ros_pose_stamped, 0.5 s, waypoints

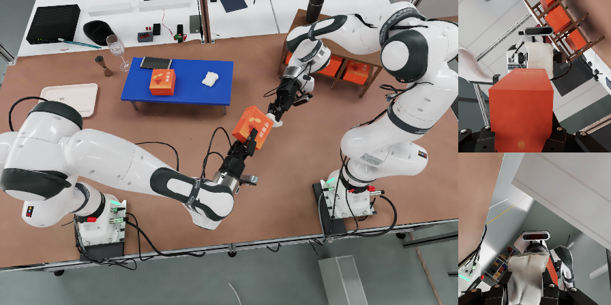R 203 -215 296, -85 52 -8, -36 -46 81, 37. L 130 -112 340, 84 -53 10, 39 46 -80, 50. Camera -320 -10 1136, 43 -3 -90, -10 -99 -2
right_pose: {position: {x: 0.2033, y: -0.2153, z: 0.2963}, orientation: {x: 0.537, y: -0.504, z: -0.663, w: 0.136}}
right_gripper: {position: 0.0370}
left_pose: {position: {x: 0.1302, y: -0.1122, z: 0.3399}, orientation: {x: -0.123, y: 0.658, z: -0.503, w: 0.547}}
left_gripper: {position: 0.0497}

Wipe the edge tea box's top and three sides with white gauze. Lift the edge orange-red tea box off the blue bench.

right_pose: {position: {x: 0.1916, y: -0.2113, z: 0.3091}, orientation: {x: 0.520, y: -0.509, z: -0.675, w: 0.122}}
right_gripper: {position: 0.0000}
left_pose: {position: {x: 0.1119, y: -0.1125, z: 0.3246}, orientation: {x: -0.137, y: 0.664, z: -0.503, w: 0.535}}
left_gripper: {position: 0.0098}
